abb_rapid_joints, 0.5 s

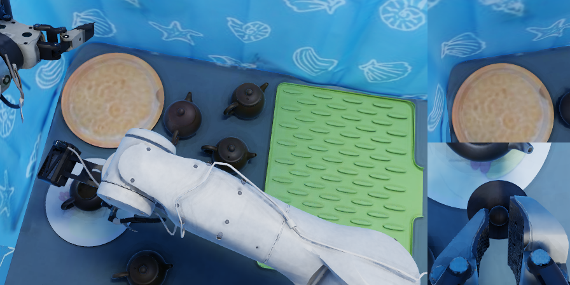R joints -22 -95 8 -73 -33 -3 71, 351 191 114, 7 37 -93, 98 -18 0, 12. L joints 63 -68 -93 -116 59 3 -73, 547 285 335, 85 -15 -50, -15 -99 5, 120. Camera 214 -18 920, 29 5 -95, 17 -98 0
T_ROB_R: MoveAbsJ [-22.5,-94.8,7.5,-73.2,-32.7,-2.9,70.8], vmax, fine, tool0;
T_ROB_R: g_MoveTo 11.9;
T_ROB_L: MoveAbsJ [62.9,-67.6,-92.7,-115.5,59.1,3.0,-72.7], vmax, fine, tool0;
T_ROB_L: g_MoveTo 120.2;

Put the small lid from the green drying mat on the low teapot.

T_ROB_R: MoveAbsJ [-24.1,-106.3,5.0,-57.2,-34.6,-5.3,65.6], vmax, fine, tool0;
T_ROB_R: g_MoveTo 5.4;
